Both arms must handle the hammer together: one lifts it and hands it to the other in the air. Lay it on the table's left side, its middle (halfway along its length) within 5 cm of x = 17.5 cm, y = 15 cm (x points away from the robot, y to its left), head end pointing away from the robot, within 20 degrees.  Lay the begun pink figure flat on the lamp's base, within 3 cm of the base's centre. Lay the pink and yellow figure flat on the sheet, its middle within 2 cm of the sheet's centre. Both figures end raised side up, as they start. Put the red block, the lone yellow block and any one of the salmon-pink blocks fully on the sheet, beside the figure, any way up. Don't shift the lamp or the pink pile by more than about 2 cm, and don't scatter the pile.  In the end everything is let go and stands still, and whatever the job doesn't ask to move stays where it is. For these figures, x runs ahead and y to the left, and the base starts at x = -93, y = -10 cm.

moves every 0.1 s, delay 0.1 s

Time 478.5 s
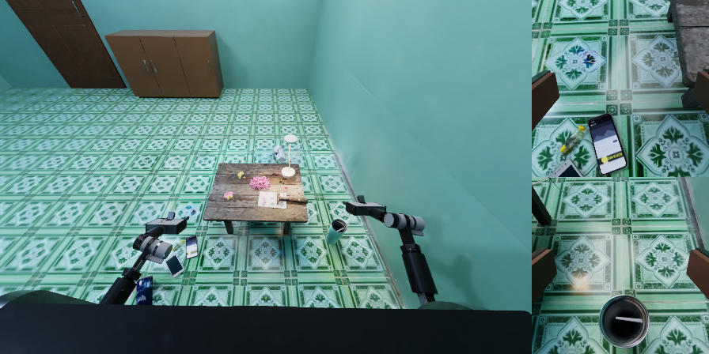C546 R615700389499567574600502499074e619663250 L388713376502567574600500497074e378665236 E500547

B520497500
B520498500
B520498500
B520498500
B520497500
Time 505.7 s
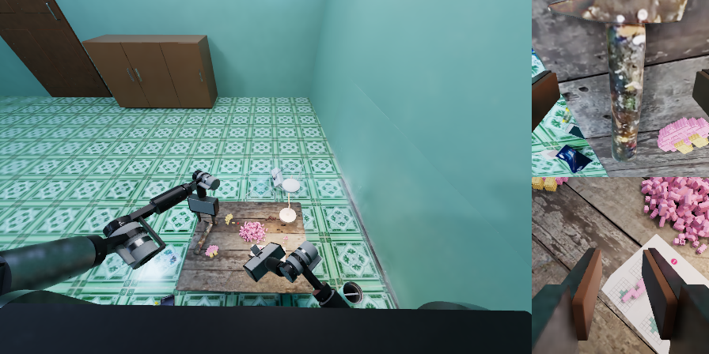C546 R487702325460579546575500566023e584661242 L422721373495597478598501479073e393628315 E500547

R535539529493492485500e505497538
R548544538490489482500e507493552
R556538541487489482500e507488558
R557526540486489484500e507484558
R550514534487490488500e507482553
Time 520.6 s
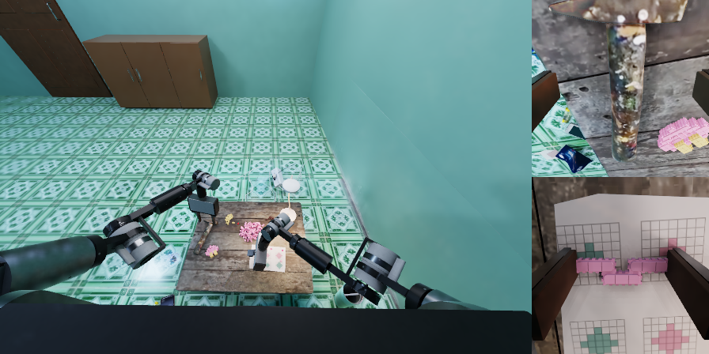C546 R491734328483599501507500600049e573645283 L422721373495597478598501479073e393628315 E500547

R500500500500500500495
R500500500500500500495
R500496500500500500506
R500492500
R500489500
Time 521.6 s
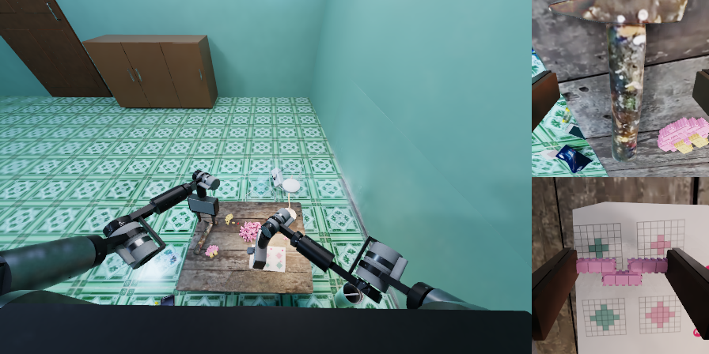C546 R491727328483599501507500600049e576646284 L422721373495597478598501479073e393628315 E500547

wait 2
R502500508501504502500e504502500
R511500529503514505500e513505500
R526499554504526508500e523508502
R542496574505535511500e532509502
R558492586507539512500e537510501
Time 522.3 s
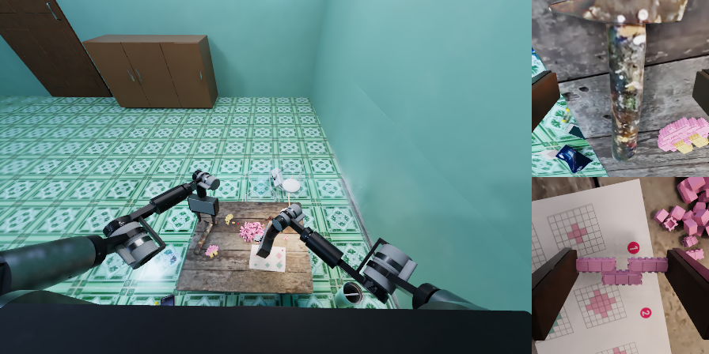C546 R499726347475596513537497593049e583648284 L422721373495597478598501479073e393628315 E500547

R571489587508540512500e538509500
R575487578508536511500e536507499
R567487560507528509500e529505498
R544491535504516506500e518503498
R517498512502505502500e507501499
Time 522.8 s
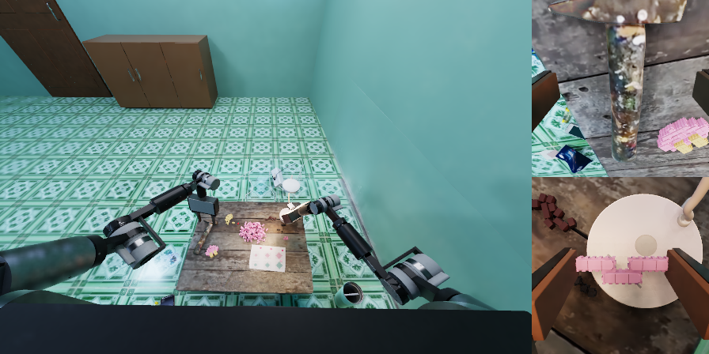C546 R532720385474587542585500553049e600652284 L422721373495597478598501479073e393628315 E500547

R502500501
hold
hold
hold
R498506501
R497512502
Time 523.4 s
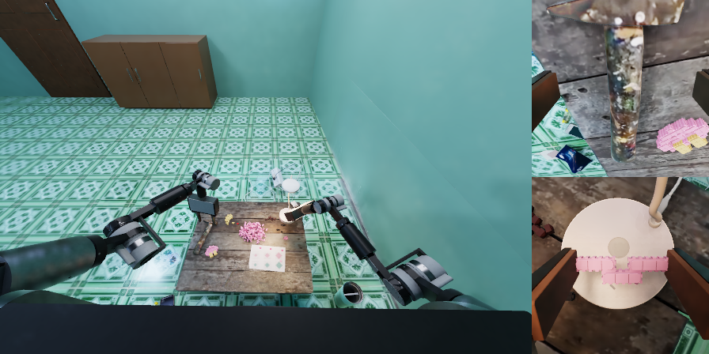C546 R536719388474585545587500549049e602652284 L423721373495597478598501479073e393628315 E500547

R496513502
R497509501
R499508500
R500511500
R500510500
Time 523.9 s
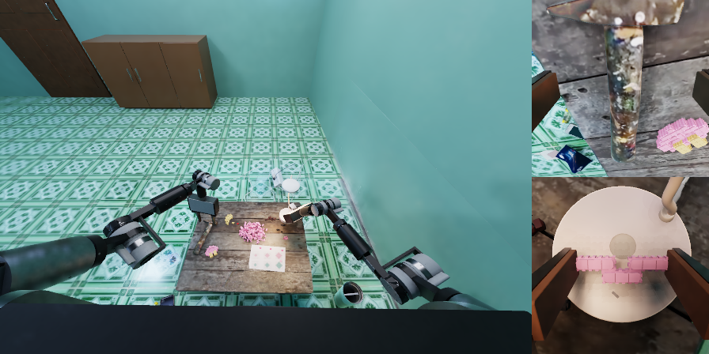C546 R535725389474585545587500549049e600651284 L423721373495597478598501479073e393628315 E500547

R500507500
R499503500500500500514
R499500500500500500512
hold
hold
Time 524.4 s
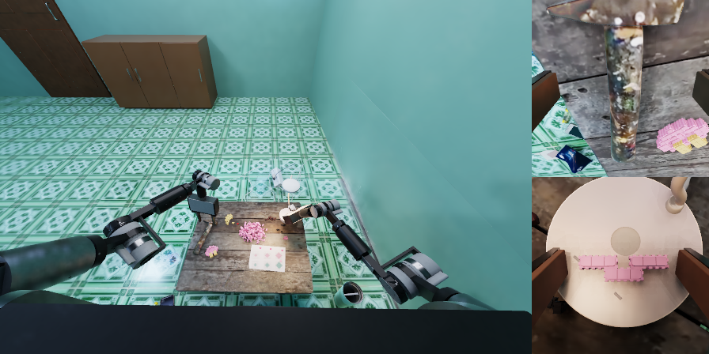C546 R535728389474585545587500549061e599651284 L423721373495597478598501479073e393628315 E500547

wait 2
R500494500
R500488500
R501489501
R502490498500500500506
R503489495500500500506
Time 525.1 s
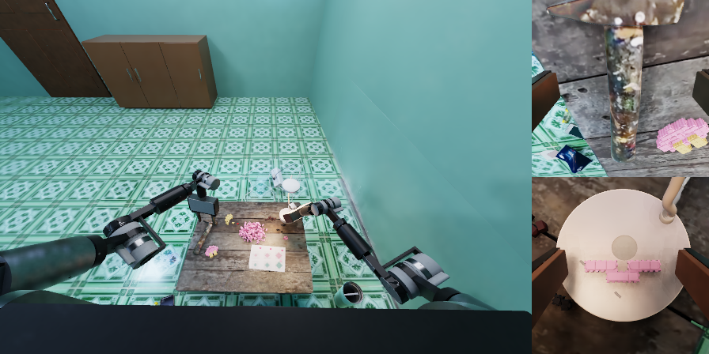C546 R535723389474586545587500549063e600651284 L422721373495597478598501479073e393628315 E500547

R504489494
R504489494
R503491495
R503491495500500500508
R504490494500500500507
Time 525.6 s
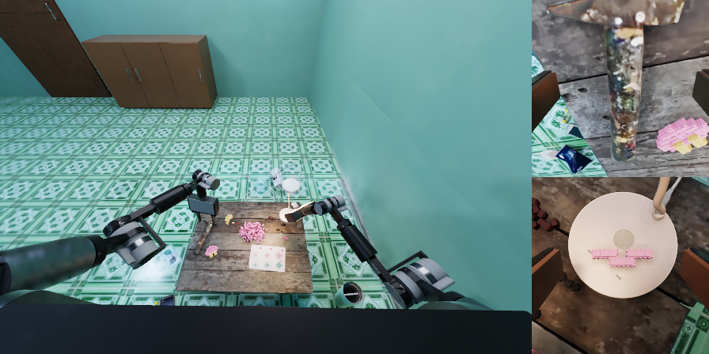C546 R536717386474586545587500549069e603653282 L422721373495597478598501479073e393628315 E500547

R504489494
R504489494
R503491496
R501497498
hold
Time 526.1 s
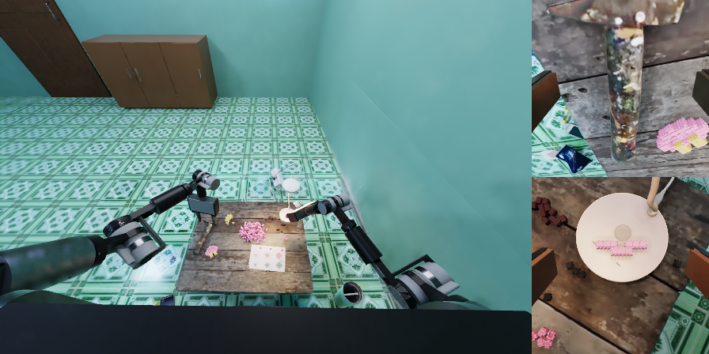C546 R538712383474586545587500549074e605654280 L422721373495597478598501479073e393629314 E500547

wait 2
L501501498e498505496
L504505494502498502500e499512490
L508510488504495504500e499521482
L511512481506493505500e499528474
L514512476508491505500e500533466
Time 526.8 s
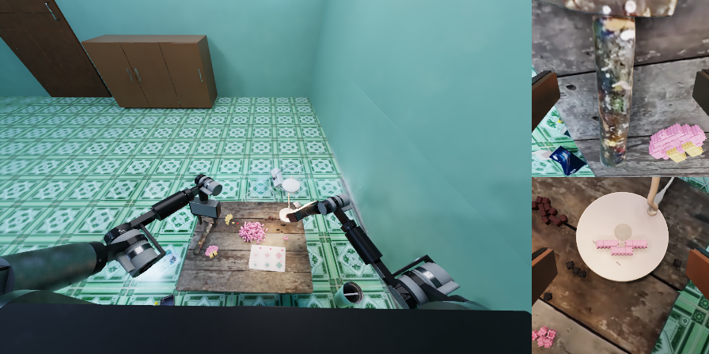C546 R538712383474586545587500549074e605654280 L425723369491598482599506485073e394635308 E500547

L516511473510488505500e502535460
L517507470511485504500e503535455
L515502467512482502500e502533450
L513497466513480500500e501531447
L509492467512479498500e502526448
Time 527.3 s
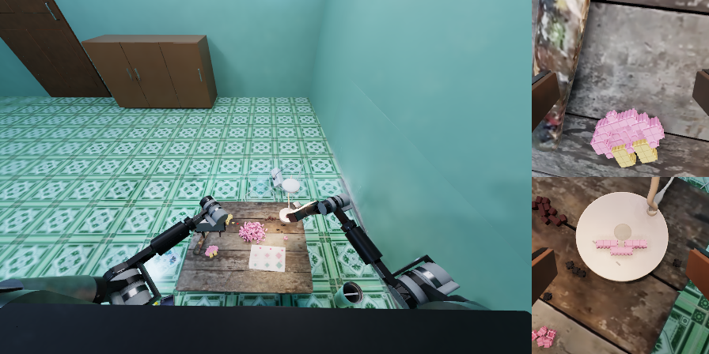C546 R538712383474586545587500549074e605654280 L433725355487599501598513517074e394652285 E500547

L505488468511479498500e502521450
L501487471510480498500e502517455
L498488476508482497500e502512461
L497490481506486497500e501508471
L498494488503492498500e500505483
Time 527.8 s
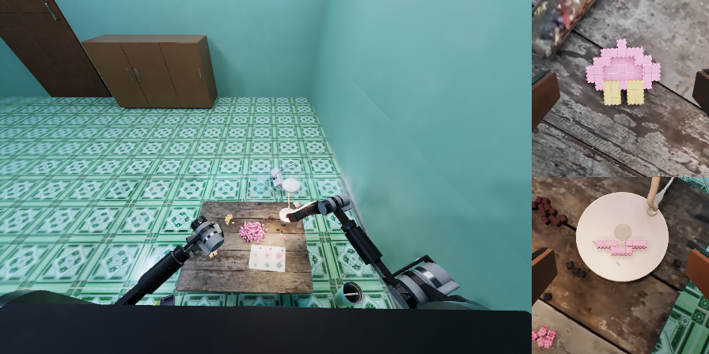C546 R538712383474586545587500549074e605654280 L434718340488598516584502554074e395662262 E500547

L499499496e500502494
L500500500
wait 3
L500506501
L500512502500501500500
L499513502
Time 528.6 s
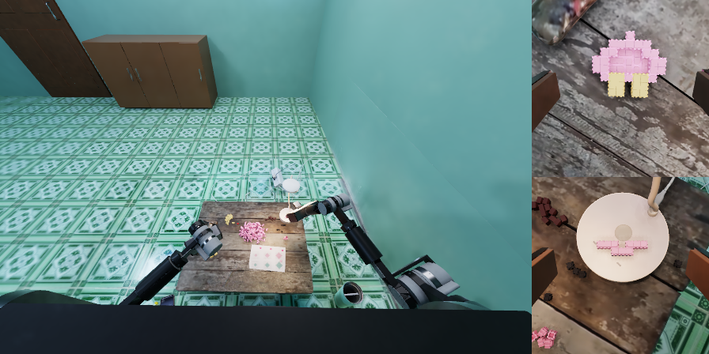C546 R538712383474586545587500549074e605654280 L433719339488598517582500557074e395663258 E500547

L499513502500502500500
L499508501
L499508501
L500512502
L499513502500501501500
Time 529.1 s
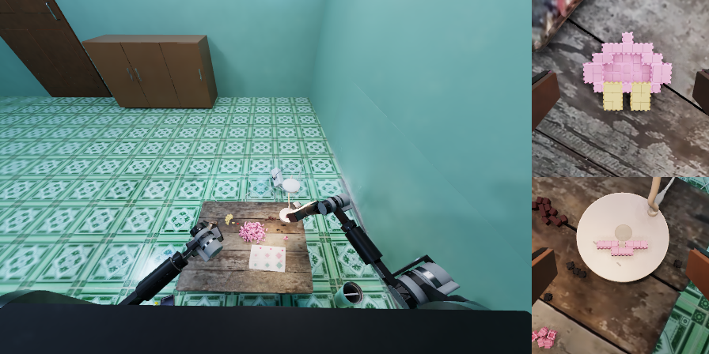C546 R538712383474586545587500549074e605654280 L433725340489598517583500556074e394663258 E500547

L499513502
L499508501
L499507500
L500510500
L500510500
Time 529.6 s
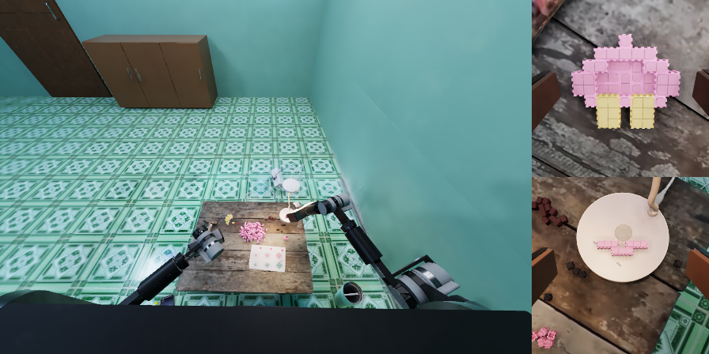C546 R538712383474586545587500549074e605654280 L433731341488598517584500555074e393663259 E500547

L499506499
L499505499
L500507500
L500504500500501500495
L500501500500501500495
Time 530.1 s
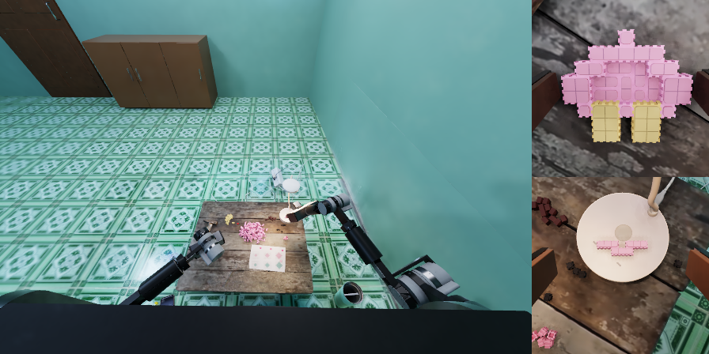C546 R538712383474586545587500549074e605654280 L433734341488598517584500555074e393663258 E500547

L500500500500500500492
L500500500500500500492
L500500500500500500492
L500500499500500500492
L500500500500500500495
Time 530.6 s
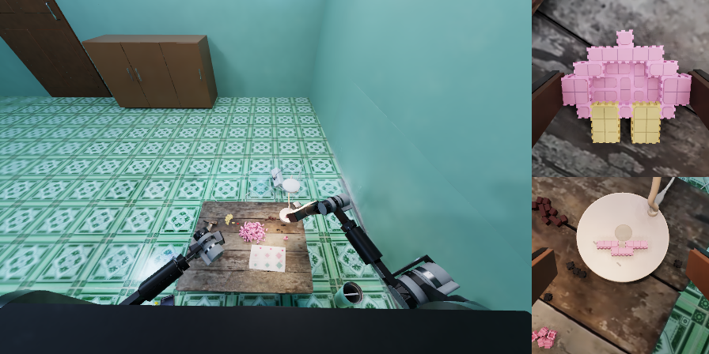C546 R538712383474586545587500549074e605654280 L433734341488598517584500554064e393663258 E500547

L500501500500500500495
L500496500500500500506
L500492500
L500489500
L500487500
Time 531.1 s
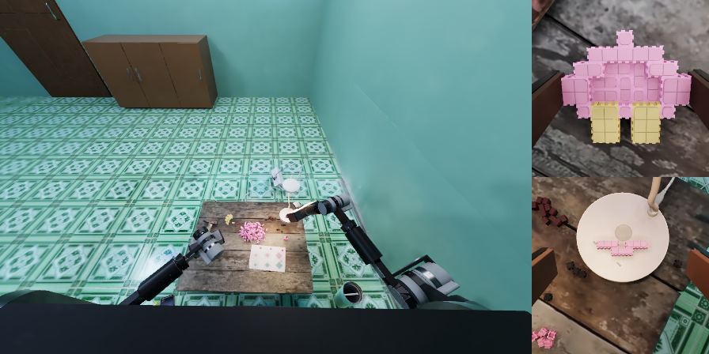C546 R538712383474586545587500549074e605654280 L433732341488598517584501554064e393663259 E500547

L501487500
L501489500
L500495501
hold
hold
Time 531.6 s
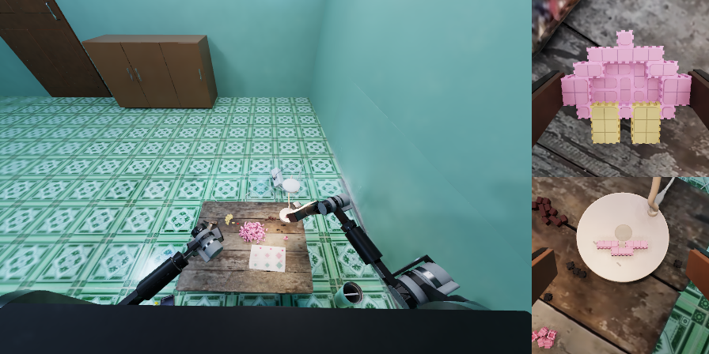C546 R538712383474586545587500549074e605654280 L433727341488598517584500554064e394663260 E500547

hold
L519502500499506499500e507499504
L565506498498521498500e526495516
L612505494498537497500e546489527
L633498489499547498500e558482534
L628491486502547500500e560476533
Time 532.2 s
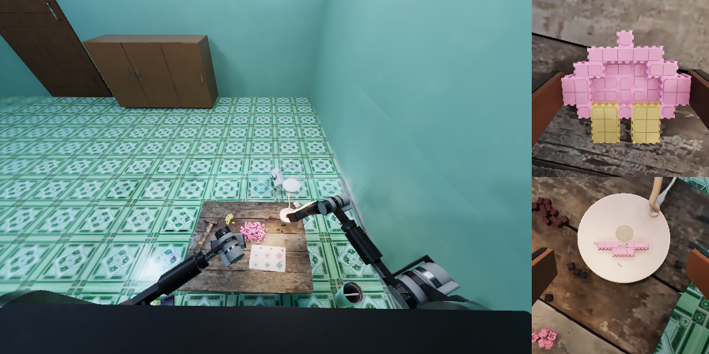C546 R538712383474586545587500549074e605654279 L468729338499598517599499514064e406660267 E500547

L600488487504539501500e550476526
L559490491503524501500e531483516
L521495497501508501500e512493506
L503499500
hold
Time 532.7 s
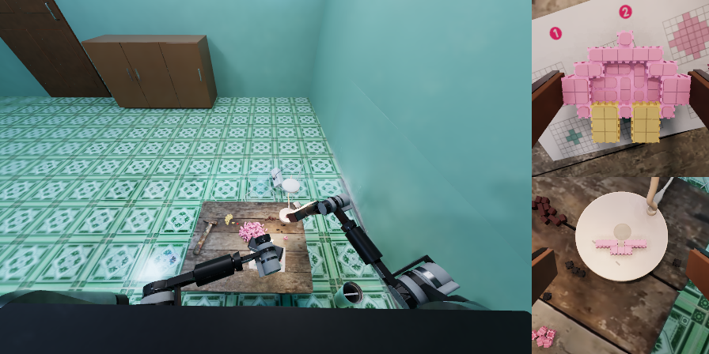C546 R538712383474586545587500549074e605654279 L505725333507598520594500466065e426651277 E500547

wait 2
L500506500
L500512501
L499514500
L499508500e507503487
L500508500e508503486
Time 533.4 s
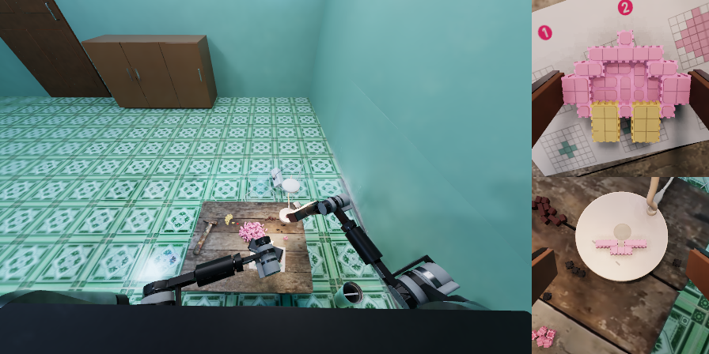C546 R538712383474586545587500549074e605654279 L504729333507598520594501466064e426651276 E500547

L501512498
L500510499
L500507499
L500503500500500500514
L500501500500500500510
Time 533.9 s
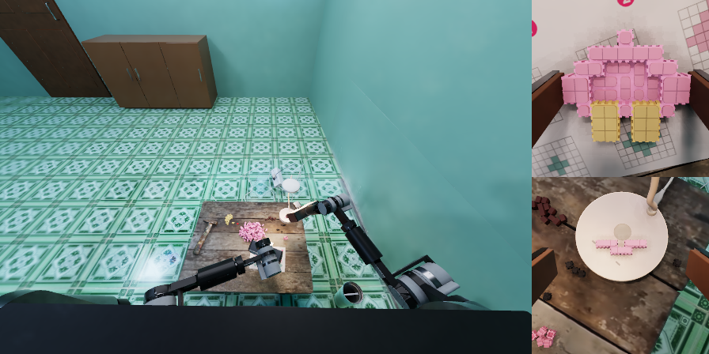C546 R538712383474586545587500549074e605654279 L505733333507598520594501466067e428651273 E500547

Le502501495
Le502501495
hold
hold
L499494500
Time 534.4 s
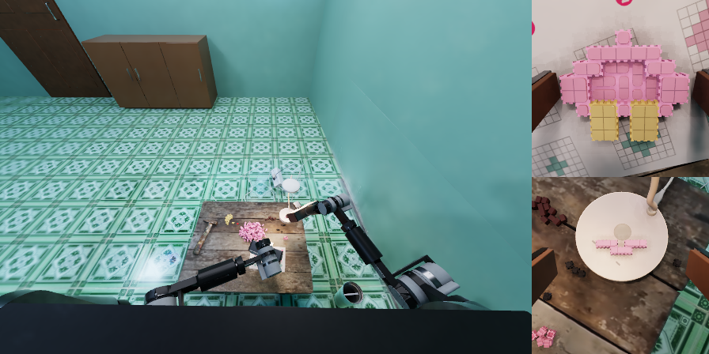C546 R538712383474586545587500549074e605654279 L505734333507598520594500466073e429651273 E500547

L499488500
L500487500
L501489500
L501489500500500500495
L500487500500500500495
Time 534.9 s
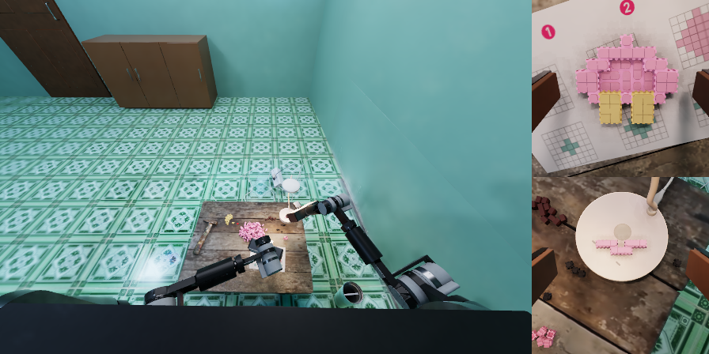C546 R538712383474586545587500549074e605654279 L504728333506598520594501466072e428652272 E500547

L500487500500501499492
L500487500500501499492
L500487500500500500492
L501487500500500500492
L501488501500500500492
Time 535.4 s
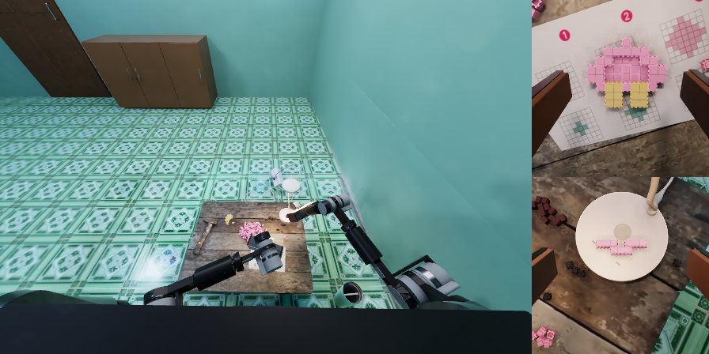C546 R538712383474586545587500549074e605654279 L504720333507598519594500466059e428652272 E500547

L500494501500500500492
L500499500500500500492
L500500500500500500492
L500500500500500500492
L500500500500500500492
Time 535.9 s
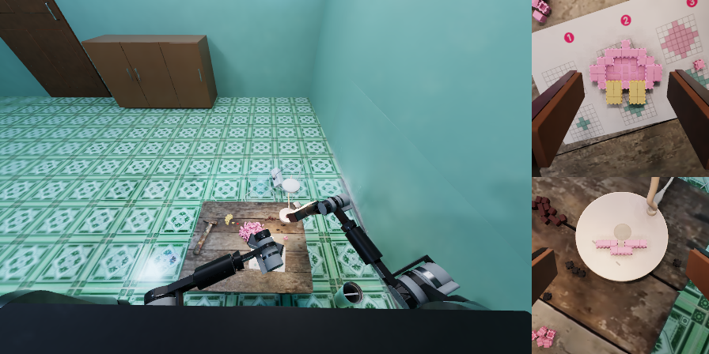C546 R538712383474586545587500549074e605654279 L504718333507598519594500466044e429652273 E500547

L500500500500500500492
L500500500500500500492
L500500500500500500492
L500501500500500500492
L500501500500500500492
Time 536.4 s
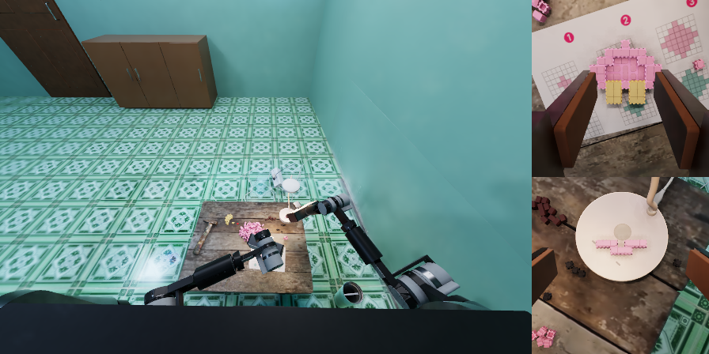C546 R538712383474586545587500549074e605654279 L505718333507598519594500466030e429652273 E500547

L500500500500500500495
hold
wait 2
L486506514499501501500e493499510
L450515548497502504500e474494533
L412514585496502505500e455485557
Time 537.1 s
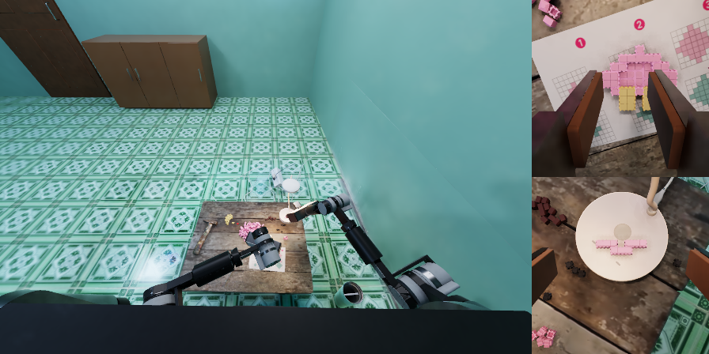C546 R538712383474586545587500549074e605654279 L498720339506598517593501464024e425650277 E500547

L395499605496499502500e446475566
L404481599498497499500e451469559
L437478566501497498500e467476538
L476489526e487490514
L496498505
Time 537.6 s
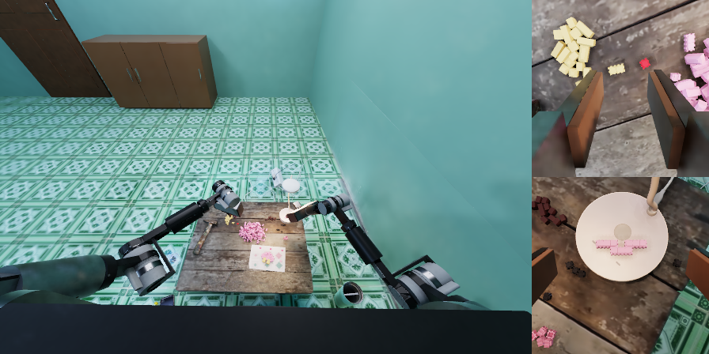C546 R538712383474586545587500549074e605654279 L457717381505599513594500466024e404640303 E500547

hold
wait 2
L499506499498497501500
L499512499496494501500
L500513499496493501500
L499513499497493501500
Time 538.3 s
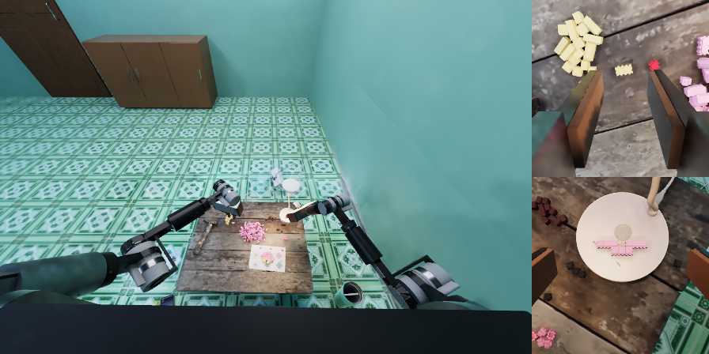C546 R538712383474586545587500549074e605654279 L456720381503599511595500470024e406638304 E500547

L499510500497495501500e502491509
L499510499497495501500e503488512
L498511500497493501500
L499513499496493501500
L500513500496493500500
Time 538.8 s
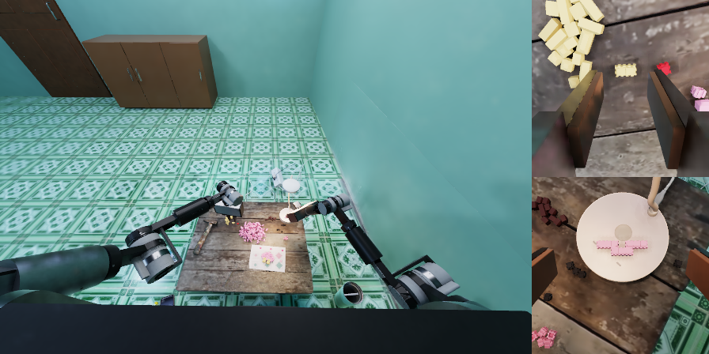C546 R538712383474586545587500549074e605654279 L455727381500600504598500482024e410633308 E500547

L500510500497494500500
L500509500
L500510500
L500508500e502492507
L500507500e501492507
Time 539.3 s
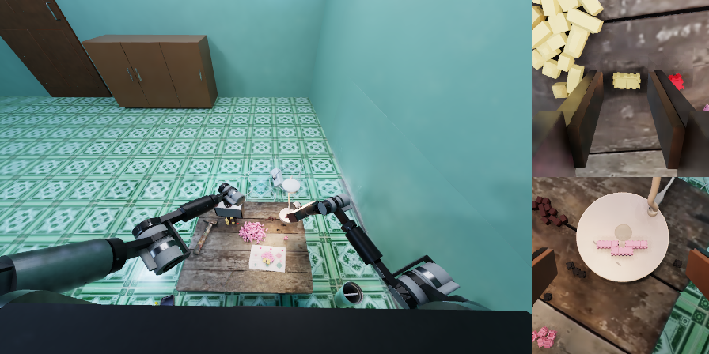C546 R538712383474586545587500549074e605654279 L455733380500600500599500490024e416627312 E500547

L498503501500500501495
L499500500500500500495
L500500500500500500492
L500501500500500500492
L500500500500500500493
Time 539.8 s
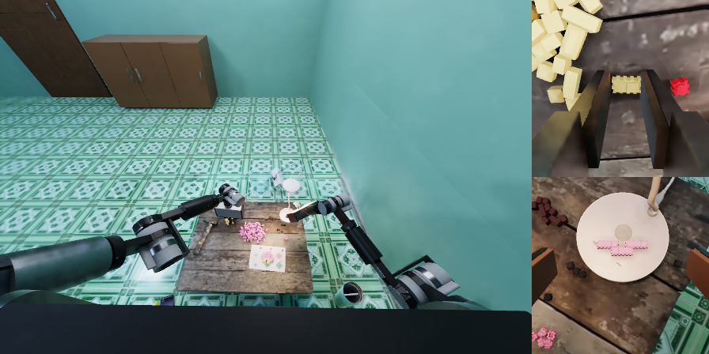C546 R538712383474586545587500549074e605654279 L455735380500600500599500490016e417625314 E500547

L499500500500500500494
L500500500500500500495
L500501500500500500495
L500500500500500500495
L500496500500500500506
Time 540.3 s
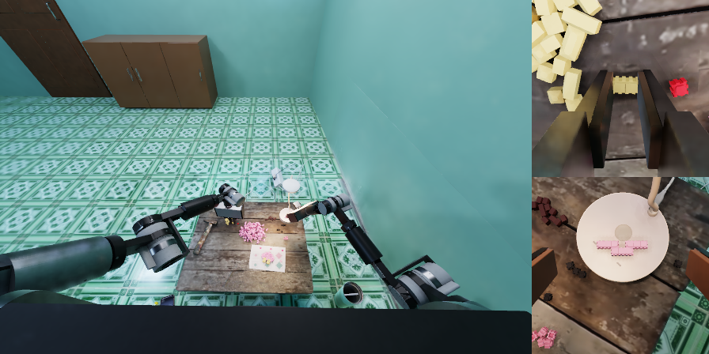C546 R538712383474586545587500549074e605654279 L455735380500600500599500490013e416625314 E500547

L500492500
L500490500
L500488500
L500487500
L499487500
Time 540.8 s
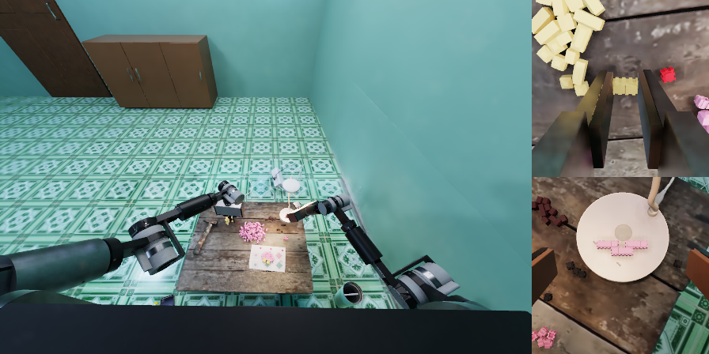C546 R538712383474586545587500549074e605654279 L455729380500600500599500490013e412627313 E500547

L499487500e487499504
L500488500e488498505
L499487501
L500493501
hold
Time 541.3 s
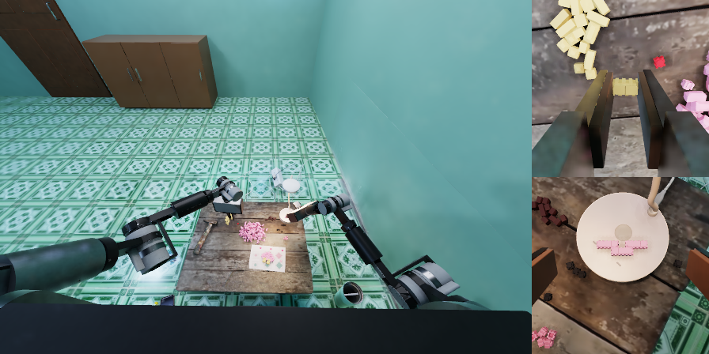C546 R538712383474586545587500549074e605654279 L455722380500600500599500490013e407628314 E500547

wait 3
L508503489500504501500e502506494
L528509460499512502500e508522479
L550512428498519502500e515536462
L563507409499522501500e519542449
L562497406500521498500e519540444
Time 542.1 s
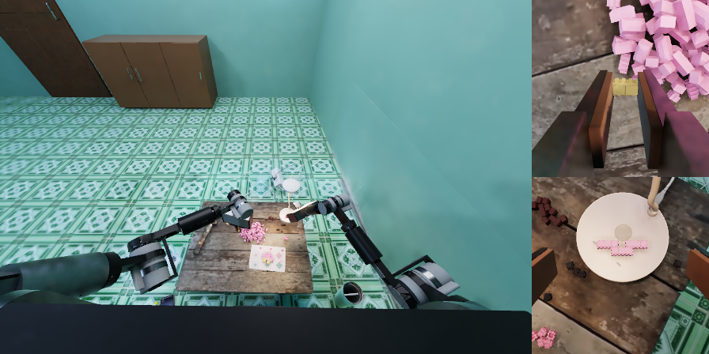C546 R538712383474586545587500549074e605654279 L470725358496600499595503468013e411638303 E500547

L550490419500516497500e516531449
L530491449500509497500e511518467
L512496480500503498500e503507487
L502500496
hold
